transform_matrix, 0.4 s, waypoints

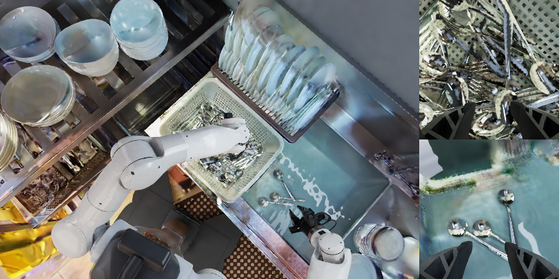R 356 -429 165, 36 44 -82, 77 -63 0, 36. L 479 -36 281, 16 11 -98, 47 -88 -2, 37. Camera 233 -88 1367, 19 9 -98, 45 -89 0
right matrix: 0.523 0.774 0.357 0.356 0.635 -0.633 0.442 -0.429 0.568 -0.005 -0.823 0.165; gripper: 0.036
left matrix: 0.869 0.467 0.161 0.479 0.455 -0.884 0.108 -0.036 0.193 -0.021 -0.981 0.281; gripper: 0.037

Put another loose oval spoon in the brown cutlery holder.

right matrix: 0.518 0.769 0.376 0.353 0.620 -0.640 0.454 -0.426 0.590 -0.002 -0.808 0.181; gripper: 0.037
left matrix: 0.879 0.450 0.157 0.490 0.442 -0.893 0.086 -0.051 0.178 -0.006 -0.984 0.278; gripper: 0.038
